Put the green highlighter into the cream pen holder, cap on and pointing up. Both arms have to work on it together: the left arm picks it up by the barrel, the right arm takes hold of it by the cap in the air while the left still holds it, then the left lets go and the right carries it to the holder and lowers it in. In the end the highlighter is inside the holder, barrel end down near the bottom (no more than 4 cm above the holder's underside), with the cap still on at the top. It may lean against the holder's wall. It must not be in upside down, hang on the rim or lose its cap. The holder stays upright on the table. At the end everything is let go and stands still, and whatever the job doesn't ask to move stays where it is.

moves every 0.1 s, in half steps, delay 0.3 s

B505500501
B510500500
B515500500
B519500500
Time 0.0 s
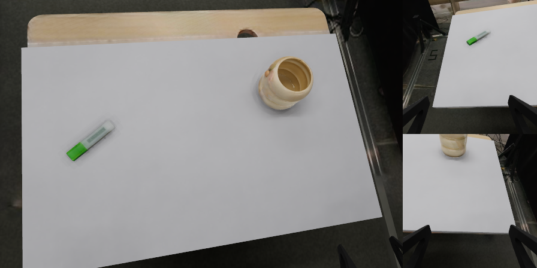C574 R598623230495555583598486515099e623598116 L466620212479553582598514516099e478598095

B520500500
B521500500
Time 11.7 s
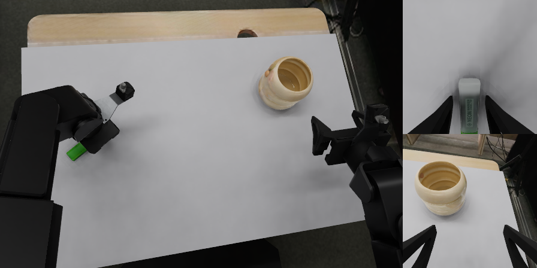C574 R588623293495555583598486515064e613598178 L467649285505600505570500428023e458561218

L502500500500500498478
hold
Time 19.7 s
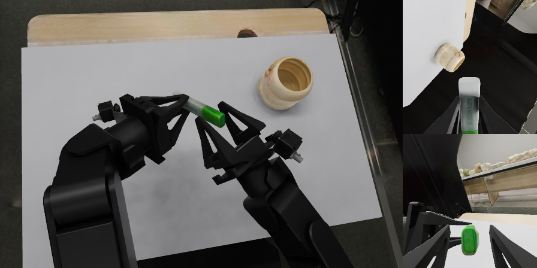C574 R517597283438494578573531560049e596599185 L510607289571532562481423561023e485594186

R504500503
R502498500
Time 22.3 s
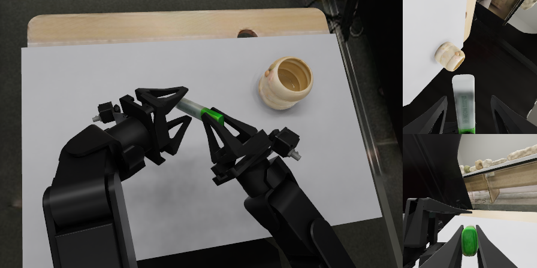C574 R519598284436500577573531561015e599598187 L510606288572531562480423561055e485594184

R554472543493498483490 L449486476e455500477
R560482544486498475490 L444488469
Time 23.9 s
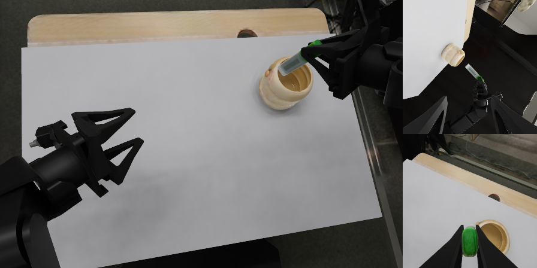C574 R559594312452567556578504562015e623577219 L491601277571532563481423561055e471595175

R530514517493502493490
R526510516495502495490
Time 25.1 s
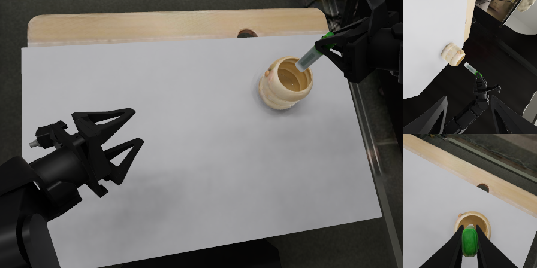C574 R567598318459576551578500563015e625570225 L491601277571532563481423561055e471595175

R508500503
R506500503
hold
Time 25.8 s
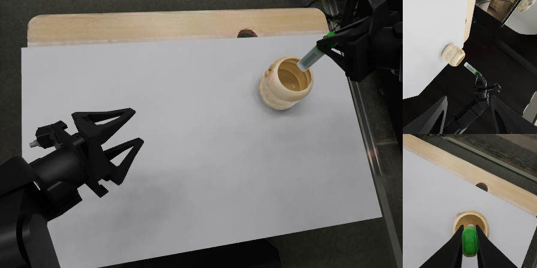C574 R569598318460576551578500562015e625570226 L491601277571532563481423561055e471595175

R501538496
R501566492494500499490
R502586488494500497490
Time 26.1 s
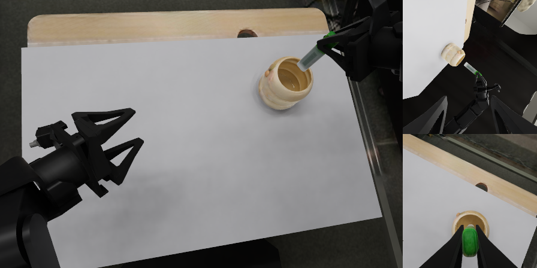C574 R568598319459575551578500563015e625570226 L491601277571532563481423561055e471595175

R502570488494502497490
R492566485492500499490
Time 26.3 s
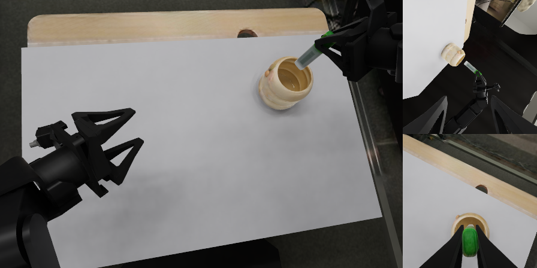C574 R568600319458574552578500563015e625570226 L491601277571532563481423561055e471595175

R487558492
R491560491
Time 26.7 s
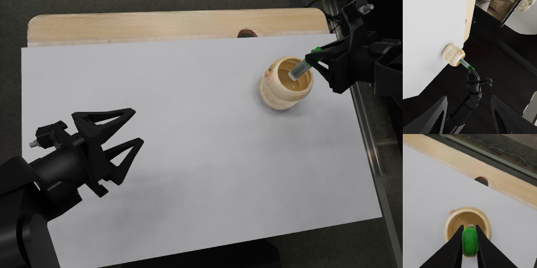C574 R570612319459576551578500562015e624571225 L491601277571532563481423561055e471595175

R489532494
R489536490
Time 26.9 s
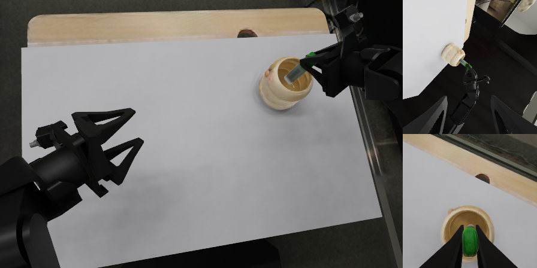C574 R570617319460576551579500562015e624571225 L491601277571532563481423561055e471595175

R489530490
R489526492
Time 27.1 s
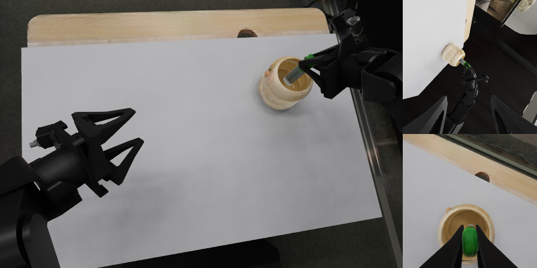C574 R571620319460576551579500562015e623572225 L491601277571532563481423561055e471595175

R489524494
R487524492
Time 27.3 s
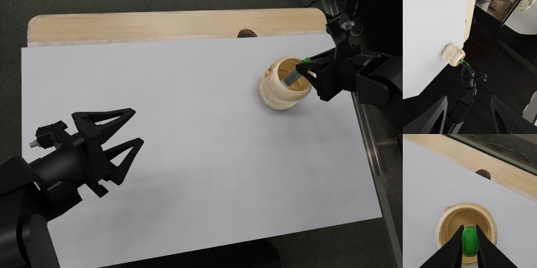C574 R570622319460576551579500562015e623572225 L491601277571532563481423561055e471595175

R489522494
R487516494
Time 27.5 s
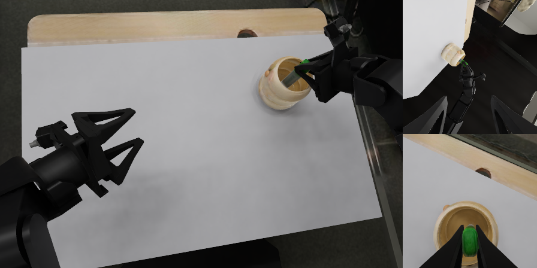C574 R571624319460576551579501562015e622572225 L491601277571532563481423561055e471595175

R489512494
R486504496
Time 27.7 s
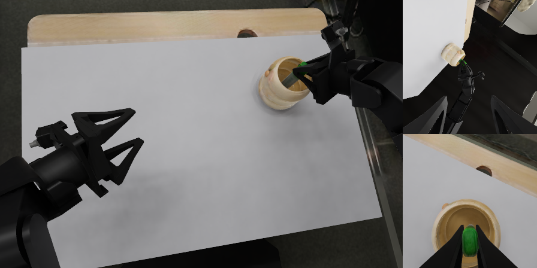C574 R570626318460576550579501562015e622572225 L491601277571532563481423561055e471595175

R488504496
R486504496
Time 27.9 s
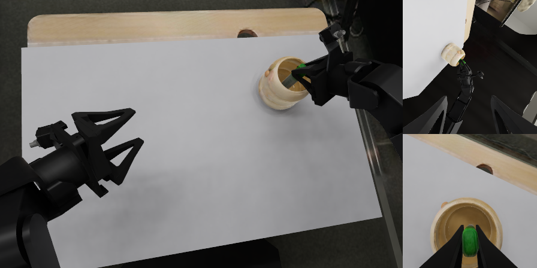C574 R571626318460577550579501562015e622572225 L491601277571532563481423561055e471595175

R486504496
R490502496
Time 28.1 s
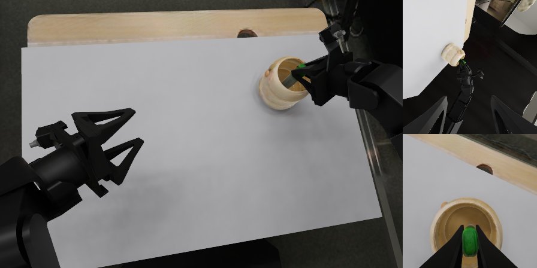C574 R571626318460577550579501562015e621572225 L491601277571532563481423561055e471595175

R496502497
hold
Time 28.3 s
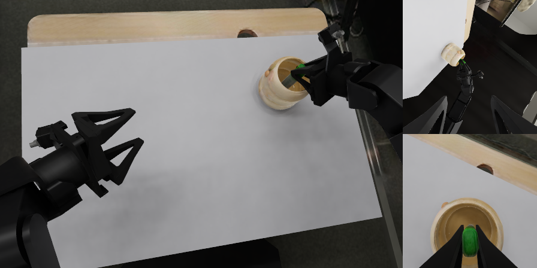C574 R569627318460577550578501562015e621572225 L491601277571532563481423561055e471595175

hold
R500500500500500500524
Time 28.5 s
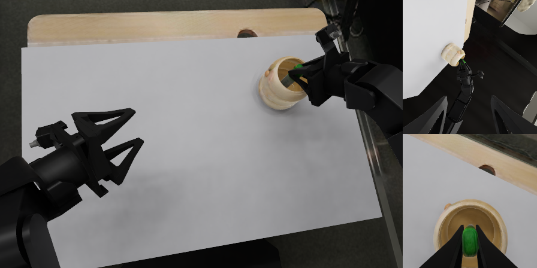C574 R569627318459577550578501562015e621572226 L491601277571532563481423561055e471595175

R500500500500500500524
R500500500500500500519
hold
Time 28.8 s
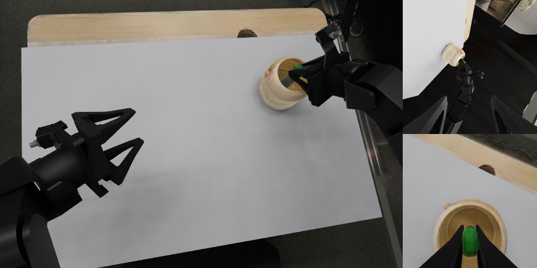C574 R569627318460577550578501562017e621572226 L491601277571532563481423561055e471595175

hold
hold
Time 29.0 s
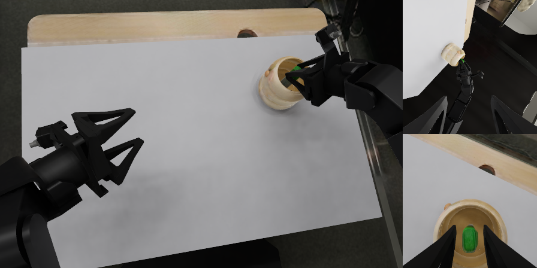C574 R569627318460577550578501562036e621572226 L491601277571532563481423561055e471595175

hold
R503478494
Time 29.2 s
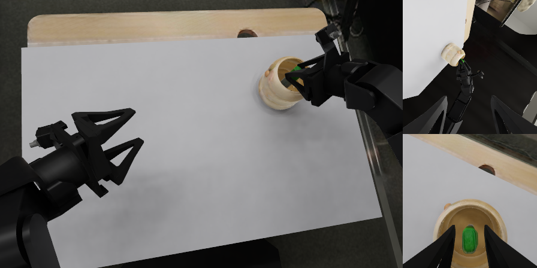C574 R569627318460577550578501562036e621572225 L491601277571532563481423561055e471595175

R508456491
R511424483
R525402482508500503500
R532398475508500501500
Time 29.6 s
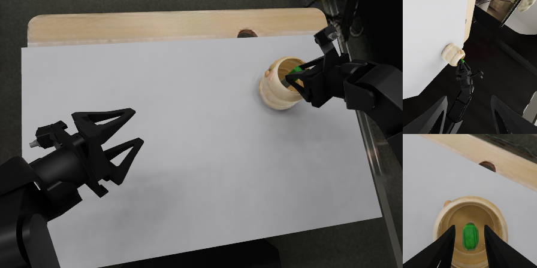C574 R569626316460579547578501563036e622573224 L491601277571532563481423561055e471595175

R530400466508498501500
R513432480508498503500
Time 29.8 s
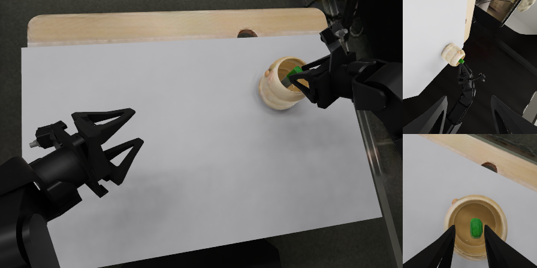C574 R571618314461579548578501562036e625574222 L491601277571532563481423561055e471595175

R507466495506498503500
R500486498
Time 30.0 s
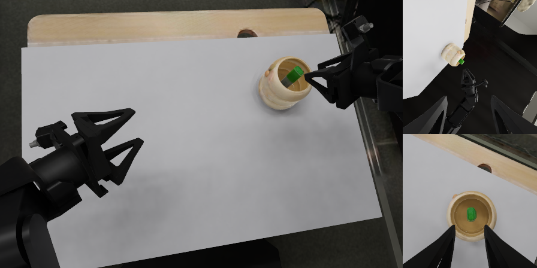C574 R574610310461579548578501562036e629574218 L491601277571532563481423561055e471595175

R502490498
R502490500
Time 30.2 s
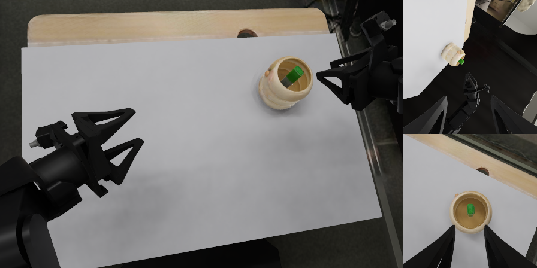C574 R575607310460578549578500562036e631574217 L491601277571532563481423561055e471595175

R500490500
R502490500
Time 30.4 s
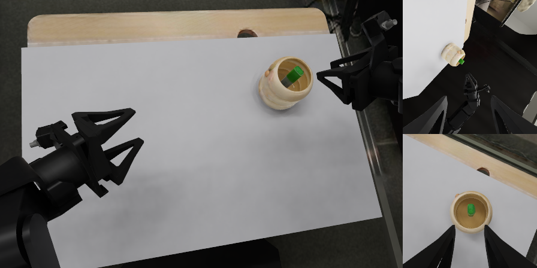C574 R575607310460578549578500562036e631574217 L491601277571532563481423561055e471595175

R502492500
R504496501
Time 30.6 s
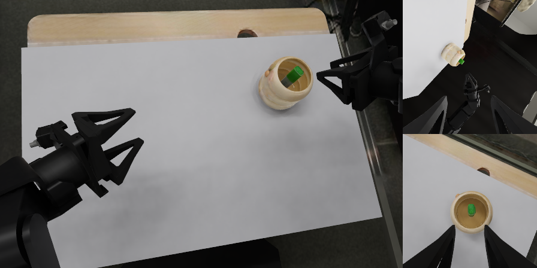C574 R575607310460577549578501563036e631574217 L491601277571532563481423561055e471595175

hold
hold
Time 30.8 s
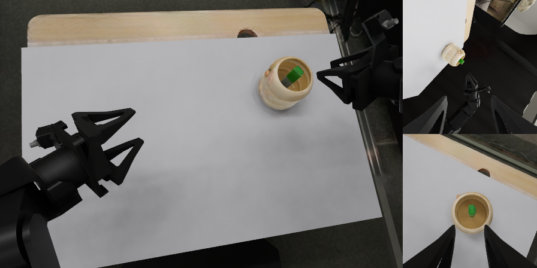C574 R575607310460577549578501563036e631574217 L491601277571532563481423561055e471595175

hold
hold
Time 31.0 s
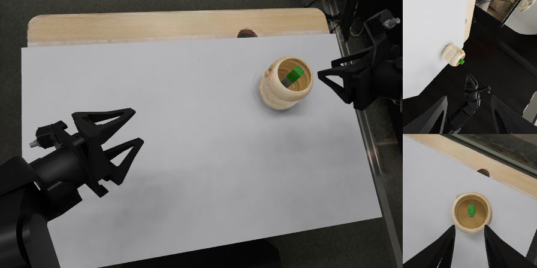C574 R575606310460577549578501563036e631574217 L491601277571532563481423561055e471595175

hold
hold
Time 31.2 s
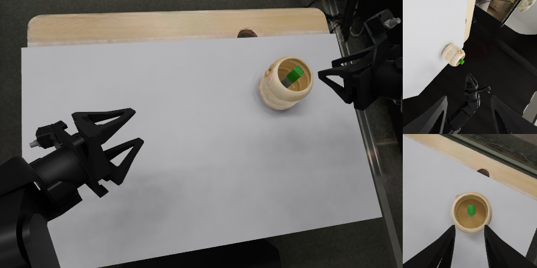C574 R575606310460577549578501563036e632574217 L491601277571532563481423561055e471595175

hold
hold
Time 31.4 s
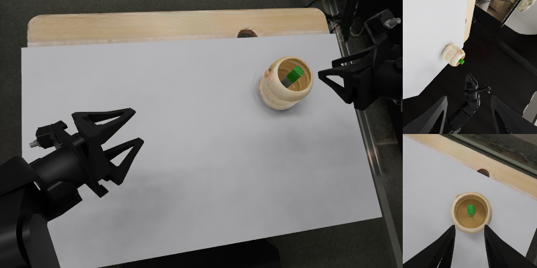C574 R575606310460577549578501563036e632574217 L491601277571532563481423561055e471595175

hold
hold
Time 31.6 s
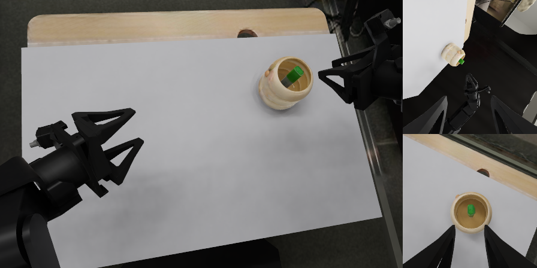C574 R575606310460577549578501563036e632574217 L491601277571532563481423561055e471595175

hold
hold
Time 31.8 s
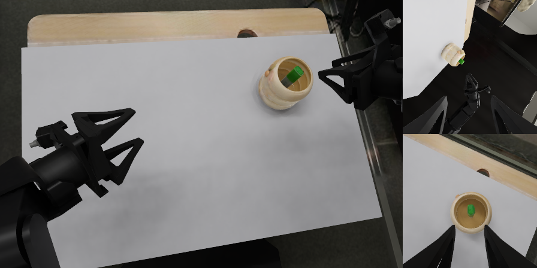C574 R575606310460577549578501563036e632574217 L491601277571532563481423561055e471595175

hold
hold
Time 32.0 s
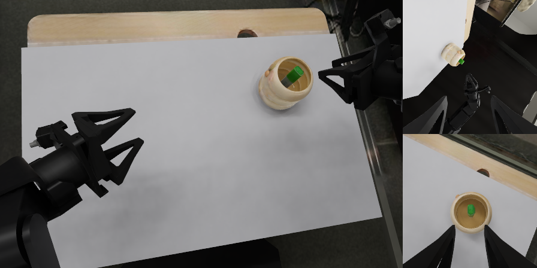C574 R575606310460577549578501563036e632574217 L491601277571532563481423561055e471595175

done
